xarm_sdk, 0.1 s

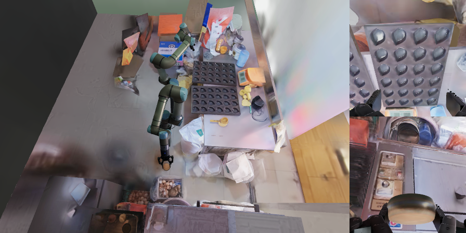R 166 -769 301, 26 -72 -64, 94 33 0, 61. L 153 648 412, 50 4 -87, -9 100 0, 88. Camera 302 -1030 1828, -10 45 -89, 97 23 0
right.set_servo_cartesian([165.6, -769.2, 301.3, 179.6, 50.2, 108.9])
right.set_gripper_position(587)
left.set_servo_cartesian([152.8, 648.4, 412.4, -179.8, 30.0, -174.9])
left.set_gripper_position(850)

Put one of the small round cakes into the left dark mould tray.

right.set_servo_cartesian([226.0, -714.3, 298.4, 179.8, 50.1, 116.3])
right.set_gripper_position(290)
left.set_servo_cartesian([152.8, 648.6, 412.2, -179.8, 30.0, -174.9])
